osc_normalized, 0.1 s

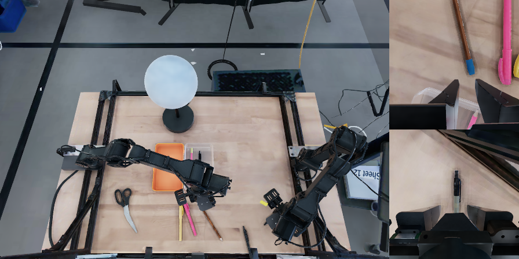R -203 -333 16, 4 -2 -100, -82 -57 -2, 47. L -153 -15 81, -20 -9 -98, -34 94 -2, 17. Camera -296 2 1033, 41 1 -91, 1 -100 -1

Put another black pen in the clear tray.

[0.000, 0.000, 0.000, 0.000, 0.000, 0.000, -0.15, -0.110, -0.035, -0.018, -0.010, 0.055, 0.072, 0.57]
